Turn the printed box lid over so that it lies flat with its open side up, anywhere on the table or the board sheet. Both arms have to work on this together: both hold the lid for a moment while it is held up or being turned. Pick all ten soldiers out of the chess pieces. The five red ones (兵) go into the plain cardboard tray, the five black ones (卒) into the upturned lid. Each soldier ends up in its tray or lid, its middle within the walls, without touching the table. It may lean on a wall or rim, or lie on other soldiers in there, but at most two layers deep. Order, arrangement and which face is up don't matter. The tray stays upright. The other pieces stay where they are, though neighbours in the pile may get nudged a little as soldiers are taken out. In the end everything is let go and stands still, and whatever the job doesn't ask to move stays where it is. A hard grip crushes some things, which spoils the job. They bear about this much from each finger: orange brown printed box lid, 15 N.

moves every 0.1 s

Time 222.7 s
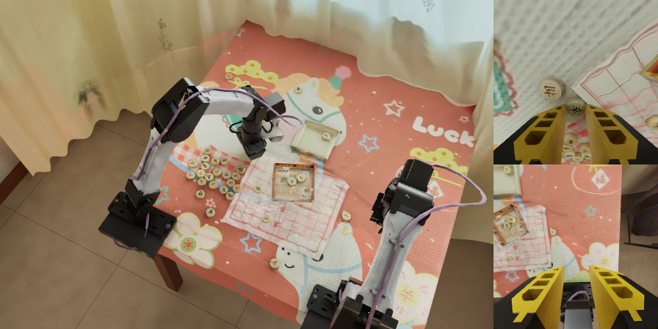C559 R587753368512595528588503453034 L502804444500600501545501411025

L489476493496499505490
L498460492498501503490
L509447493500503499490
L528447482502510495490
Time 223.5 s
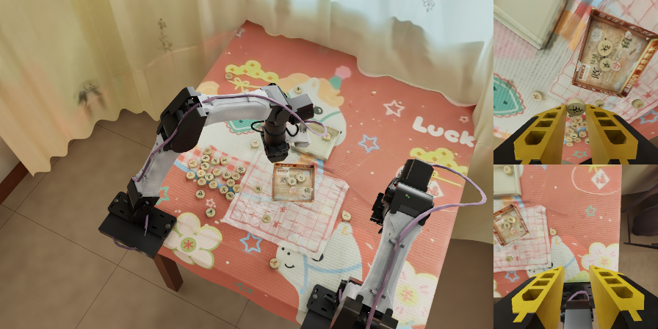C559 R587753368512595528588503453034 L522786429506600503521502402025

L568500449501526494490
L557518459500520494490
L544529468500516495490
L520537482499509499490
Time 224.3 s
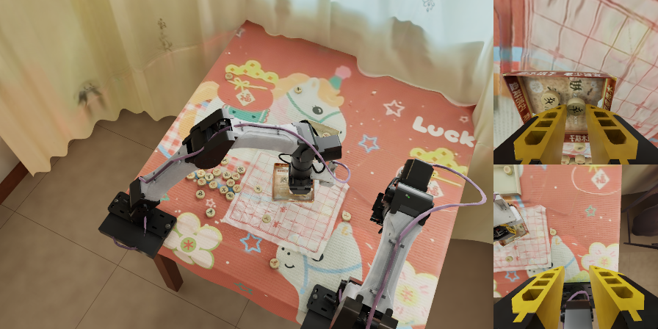C559 R587753368512595528588503453034 L539801414507600501498501400025

L505503501
L505501501
L504500501
L504500501
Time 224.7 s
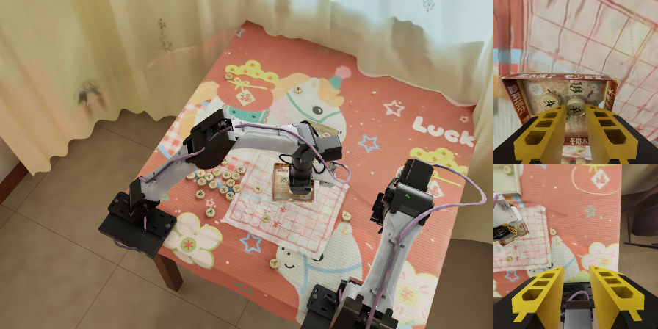C559 R587753368512595528588503453034 L539802414507600501498501400025

L504500501
L504500501
L503500501
L503499501
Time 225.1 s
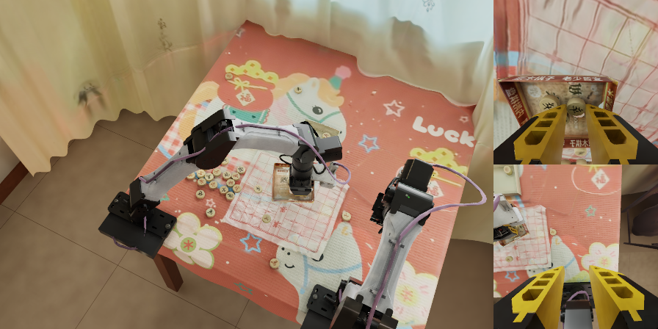C559 R587753368512595528588503453034 L540803413508600500496501400025

L503498502
L502498502
L501499502
hold
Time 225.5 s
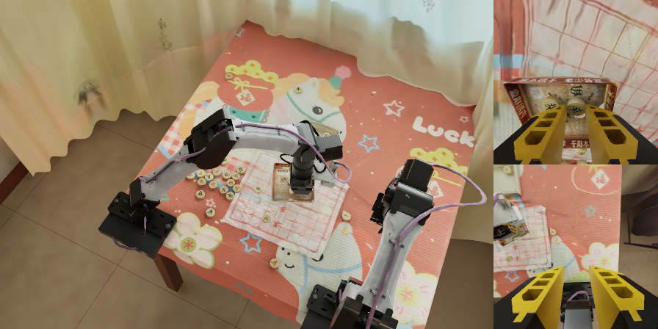C559 R587753368512595528588503453034 L540802414509600500496501400025

hold
L500500500500500500504
L500500500500500500490
L500500500500500500509
L500500500500500500509
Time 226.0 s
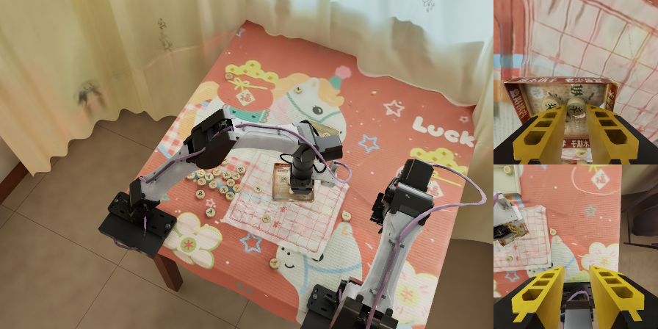C559 R587753368512595528588503453034 L540802414509600500496501400029

L500500500500500500507
hold
hold
hold
L496486499500500501500
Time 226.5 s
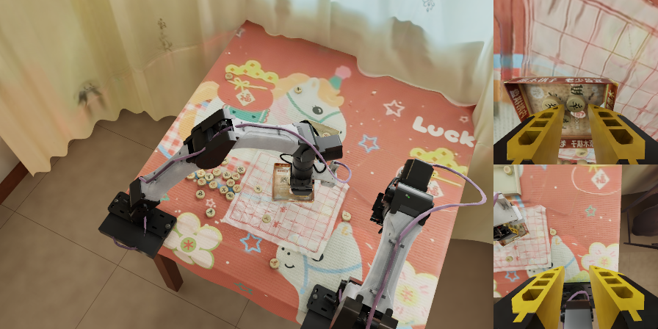C559 R587753368512595528588503453034 L540802414509600500496501400032

L492472499500499503500
L493456501501499498512
L494445504502498493512
L474458504503497493506
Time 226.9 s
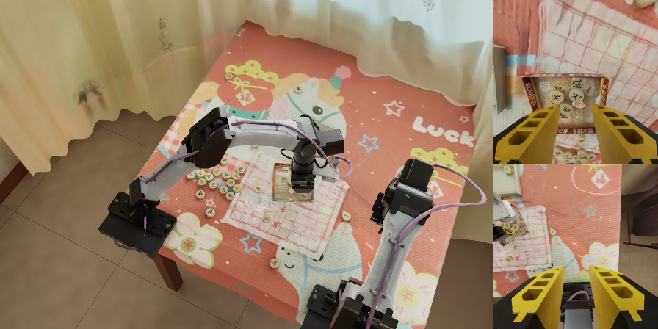C559 R587753368512595528588503453034 L540794415511599501497501400044

L457470504503496494500
L442490503503495497500
L444503504503495497500
L449510503503495498500
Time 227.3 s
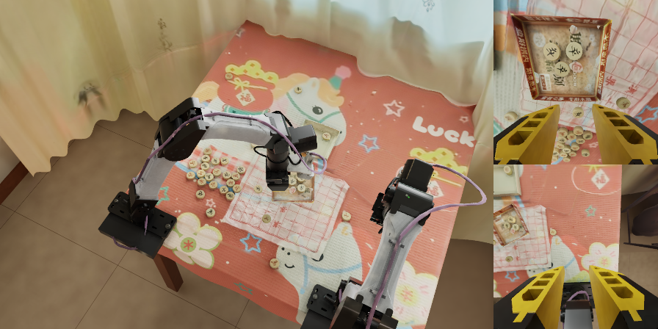C559 R587753368512595528588503453034 L520793414509600501501501400044

L453510503503495498500
L474501503503497496500
L490495503503498495500
L502491504504499495500
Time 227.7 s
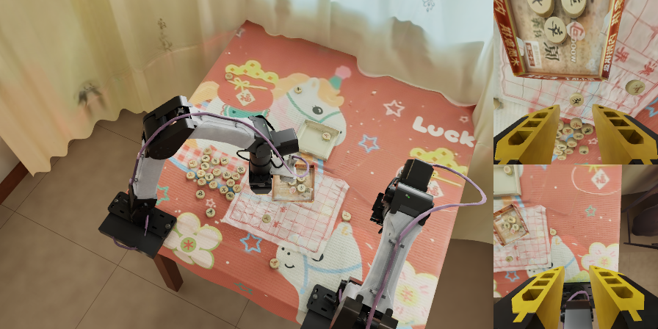C559 R587753368512595528588503453034 L511797414508600501503501400044

L501491503503499496500
L498492502503499498500
L497492502503499498500
L496493501502499498500
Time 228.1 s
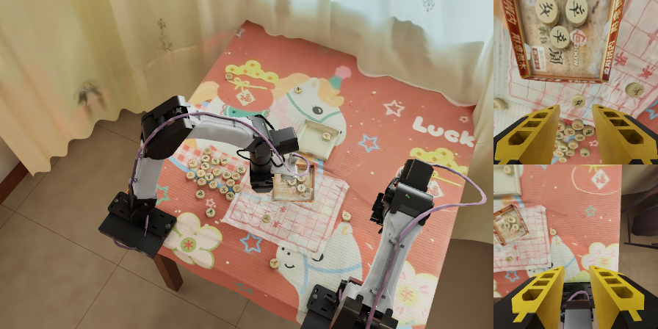C559 R587753368512595528588503453034 L512795415511599503503502400044

L497496501
L498499500
hold
L499502500
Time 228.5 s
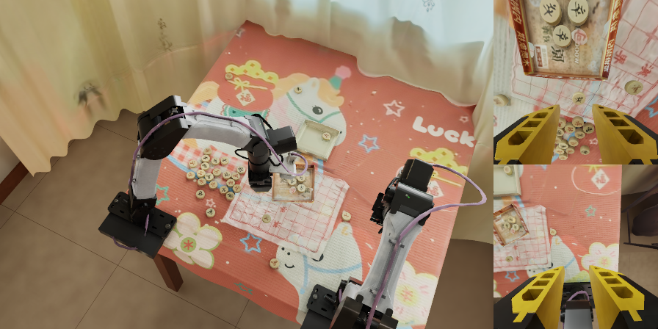C559 R587753368512595528588503453034 L511794415512599503504503400044

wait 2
L498509499499500503500
L496517498498500506500
L494524497497500508500
L492530497497500510500
L493528497497500509500
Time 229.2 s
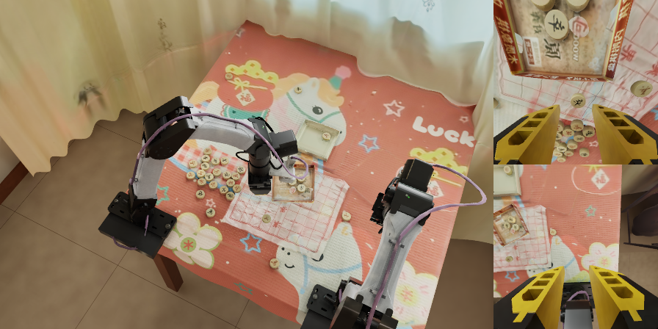C559 R587753368512595528588503453034 L510798414507600502504502400044

L494523497498500507500
L496516498498501505500
L497512498499501504500
L497510498499501503500
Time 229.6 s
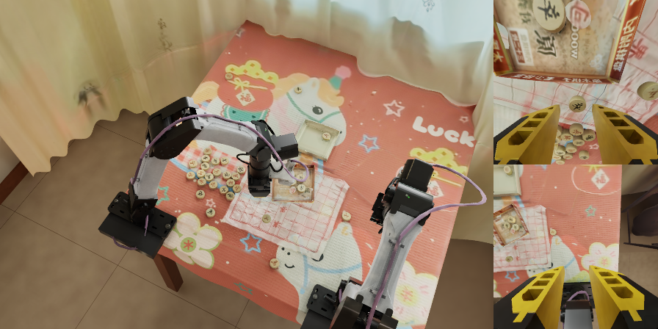C559 R587753368512595528588503453034 L509802414503600501504501400044

L497509498499501503500
L498509498499501503500
L497509498499501503500
L498508498499501503500
L499505499
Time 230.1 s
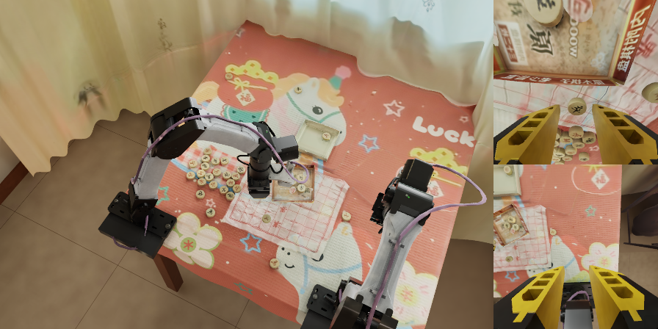C559 R587753368512595528588503453034 L508804414501600501504501400044

L500502499
hold
hold
hold
L501499500500500500474
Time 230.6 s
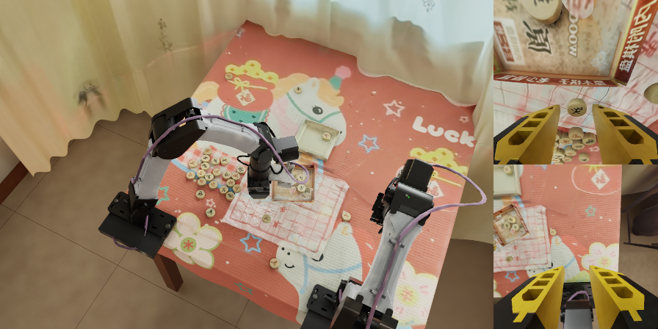C559 R587753368512595528588503453034 L508804414500600500504500400038

L501499500500500500474
L501499500500500500486
L501499500500500500493
L501499500500500500493
L501499500500500500493
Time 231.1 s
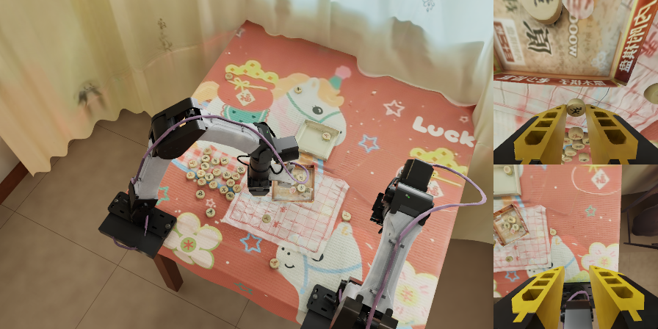C559 R587753368512595528588503453034 L508804414501600500504500400025

L495489499499500502490
L488479497498500505490
L492466498499501504504
L497455500
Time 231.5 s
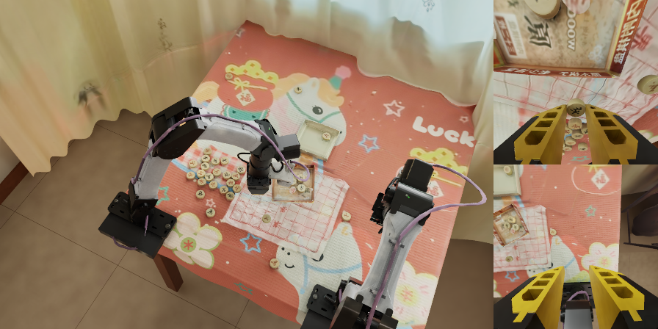C559 R587753368512595528588503453034 L507800414496600499504499400025

L514455508500503500490
L525458514500503499490
L541472522501503496490
L548491528501502497504
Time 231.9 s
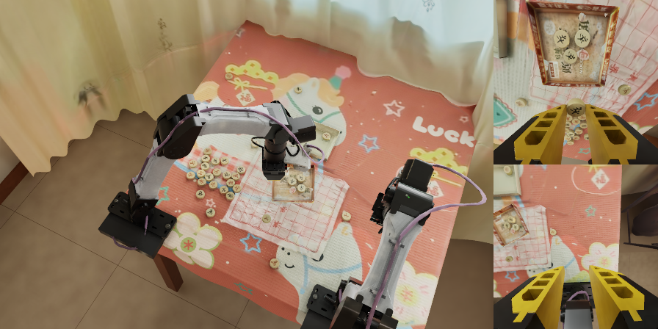C559 R587753368512595528588503453034 L521787419504600501501501400025

L536518524501501500500
L524533518500501501490
L504539508500501503490
L498537505500501502490
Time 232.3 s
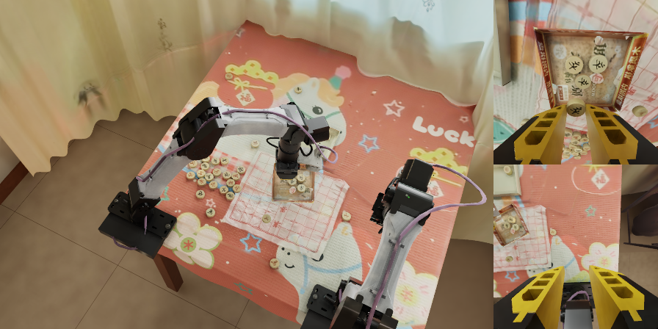C559 R587753368512595528588503453034 L528796423501600501499501400025

L497527504500500501504
L496520504
L499512504500499500490
L498508504
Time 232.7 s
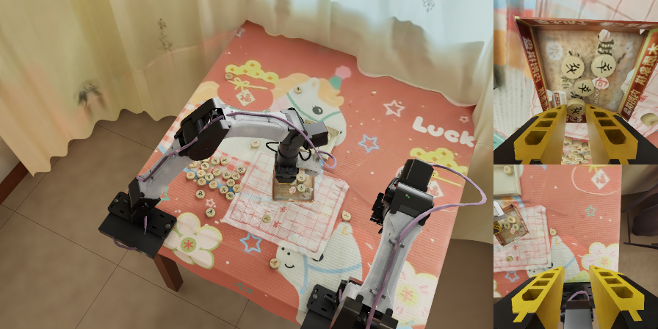C559 R587753368512595528588503453034 L528801423500600500499500400025

L498506504500499500504
L498506504
L497506504500499500490
L497506503
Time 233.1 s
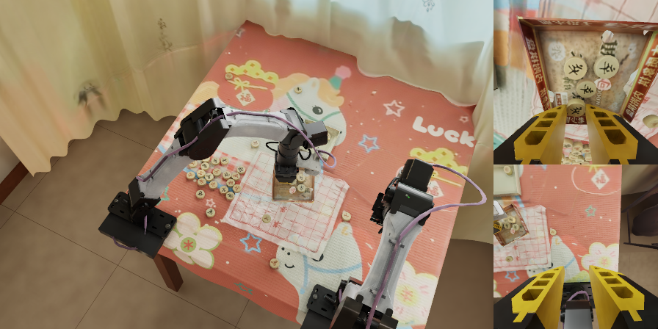C559 R587753368512595528588503453034 L528801424501600500499500400025

L497505501
L499502500500500500504
hold
L500500500500500500490
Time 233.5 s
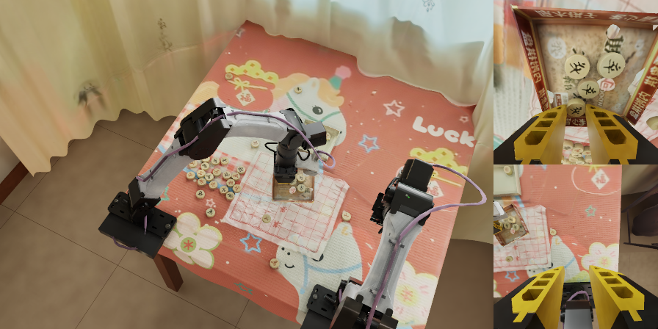C559 R587753368512595528588503453034 L527802424500600500499500400025

hold
L500499500500500500504
L500499500500500500514
L500499500500500500513
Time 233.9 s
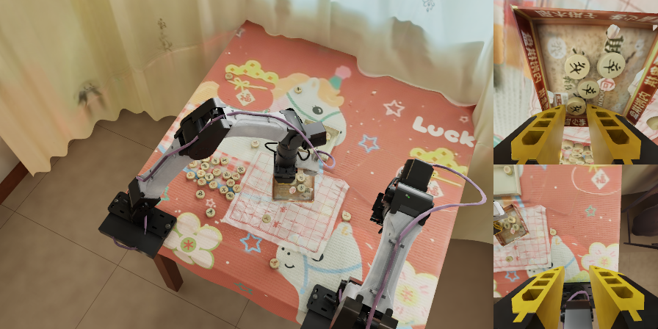C559 R587753368512595528588503453034 L527802424500600500499500400032

L500499500500500500509
hold
hold
hold
L497485499500500501500
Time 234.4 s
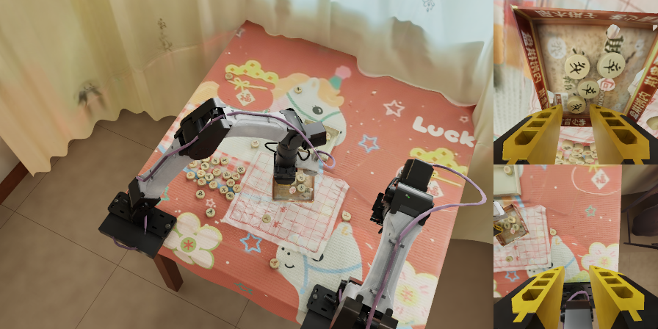C559 R587753368512595528588503453034 L527802424500600500499500400037

L494471498499499503500
L495455505501495497500
L498443513504491491500
L474453521505483489500
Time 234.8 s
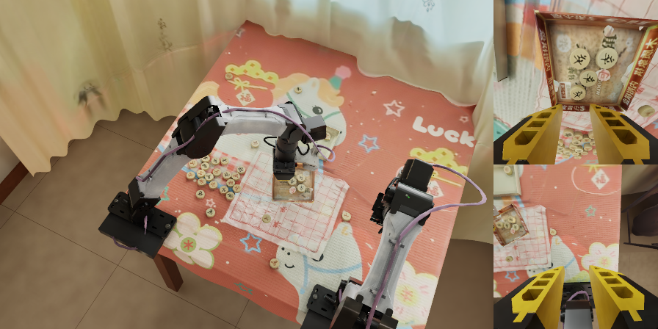C559 R587753368512595528588503453034 L525795425501600501503501400037

L451463526505476488500
L430481529504471490500
L429492533505470490500
L436501532506471489500
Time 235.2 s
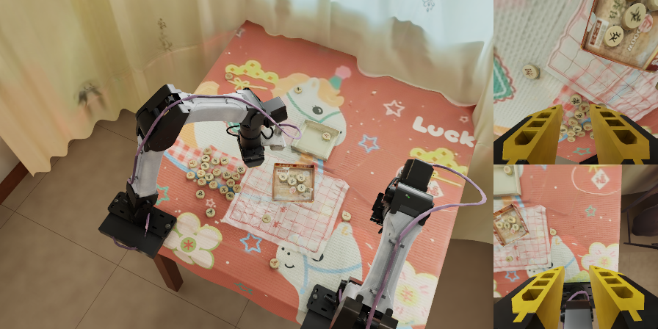C559 R587753368512595528588503453034 L499791433504600503531502405037

L441505530507473489500
L450505525506477491500
L458503522506480492500
L480498516506487493500
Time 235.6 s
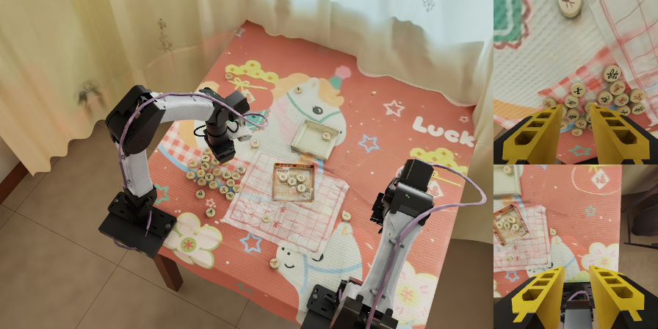C559 R587753368512595528588503453034 L479796438505600506553502415037

L496495510505493494500
L506492506505497495500
L507492504504498495500
L506492503503499496500
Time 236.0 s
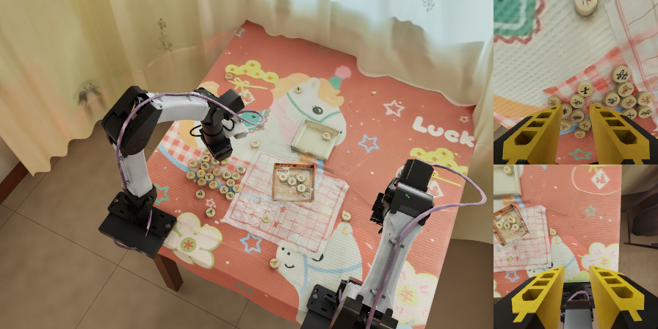C559 R587753368512595528588503453034 L478796440507599508556503417037

L505492502503499496500
L504493501503499497500
L503495500
L501498500
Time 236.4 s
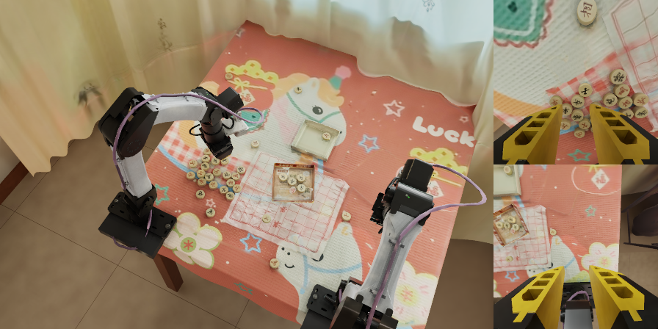C559 R587753368512595528588503453034 L479794440510599510557503418037

hold
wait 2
L496509499498500504500
L492517498496500507500
L491525496494500509500
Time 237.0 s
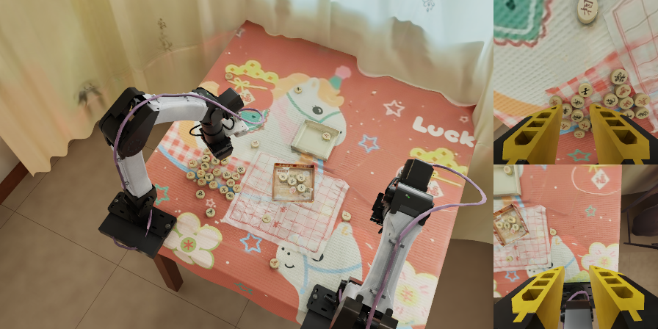C559 R587753368512595528588503453034 L478796440508599509557503418037

L490530494492500510500
L491526494493500509500
L493521495494500507500
L495513496496500505500
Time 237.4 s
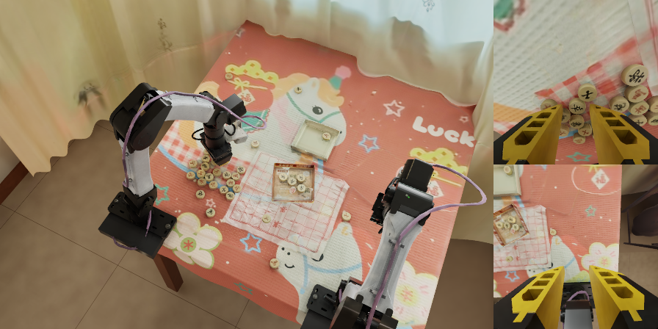C559 R587753368512595528588503453034 L477802439501600504557503418037

L496509497497500503500
L497506498498500503500
L497506498498500502500
L497506498498500503500
L497506498498500503500
L497505498498500502500
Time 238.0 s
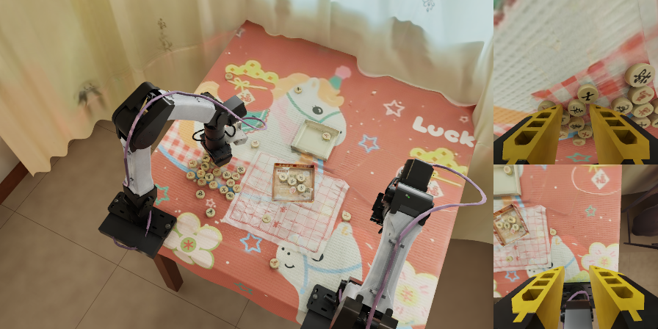C559 R587753368512595528588503453034 L476804438499600502557502418037

L498503499
hold
hold
L499500499499500501481
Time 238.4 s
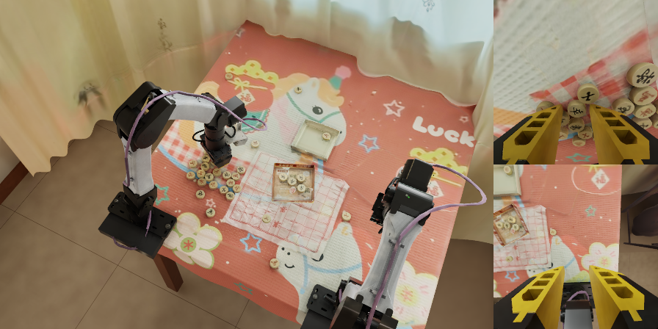C559 R587753368512595528588503453034 L476804438499600502557502418033

L499500500499500501481
L499499500500500500489
L500499500500500500494
L500499499500500500494
L500499499500500500494
L495488496498499502504
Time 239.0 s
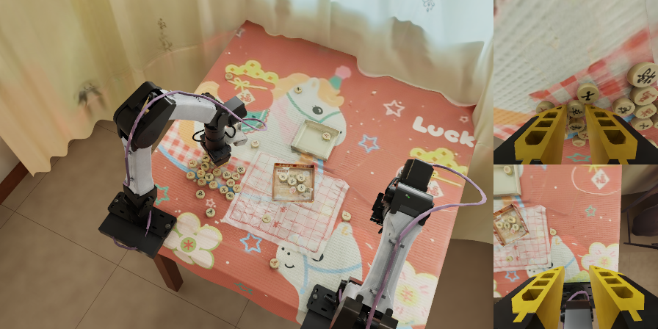C559 R587753368512595528588503453034 L476804438498600501557502418025

L491477491496498504500
L500464492498496503500
L512453496501494499500
L532455491503493497500
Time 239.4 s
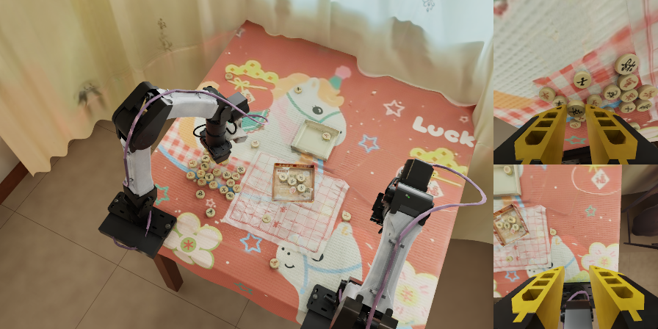C559 R587753368512595528588503453034 L477796436495600499560502420025

L545463483503493497500
L556474472501494498500
L562484468500493500500
L565493466499492501500
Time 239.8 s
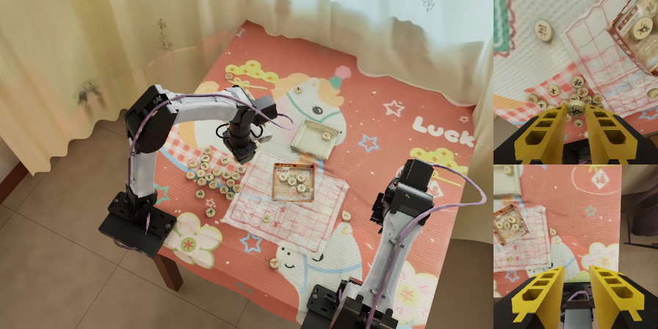C559 R587753368512595528588503453034 L497787428498600502560503420025

L566496466499491501500
L571499468499492498500
L576501471500493495500
L564514477500495494500
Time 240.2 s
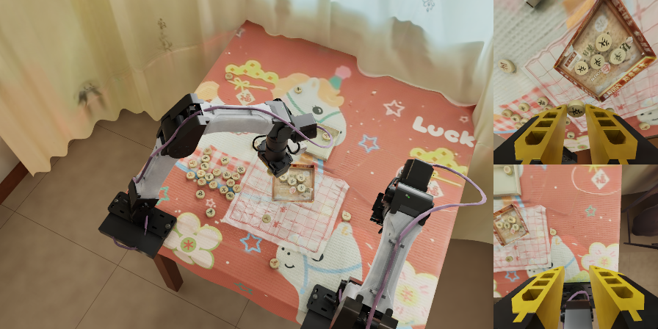C559 R587753368512595528588503453034 L521788418500600503562502421025

L549527481500496495500
L522536488499497499500
L509538495499497500500
L504526499499497499500
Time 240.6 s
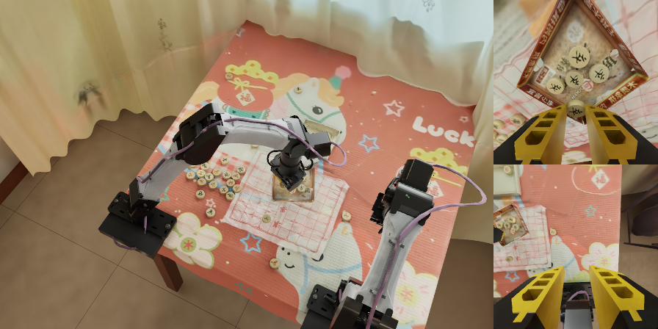C559 R587753368512595528588503453034 L528799413498600502562503422025

L502518500
L505510500
L505507500
L504505500
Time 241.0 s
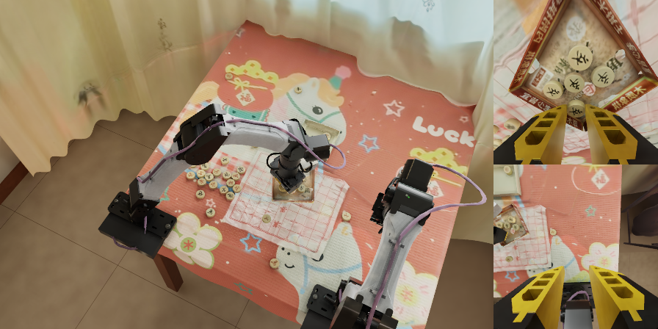C559 R587753368512595528588503453034 L528801413498600502563503423025

L503505500
L502506500
L502506499
L501505499
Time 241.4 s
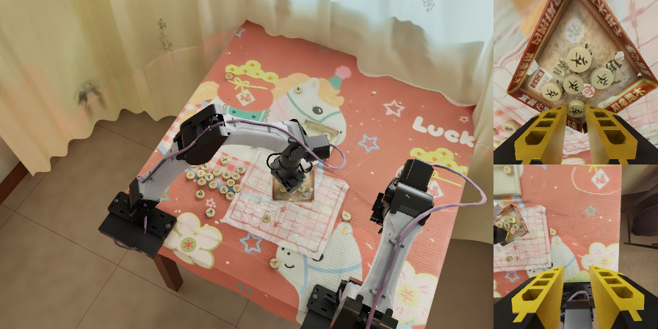C559 R587753368512595528588503453034 L528802413499600502564502423025

L501504500
hold
hold
hold
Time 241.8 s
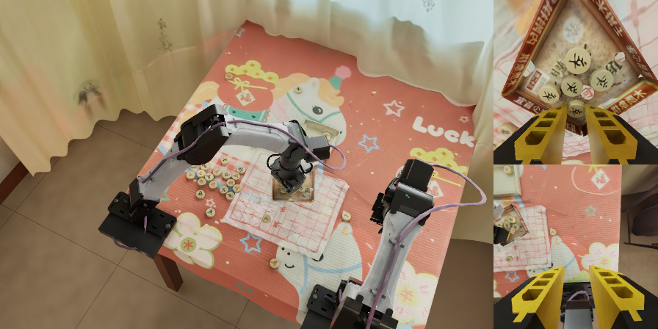C559 R587753368512595528588503453034 L529802413500600501564501423025

hold
hold
L499499501500500500514
L499499501500500500510
L499499501500500500505
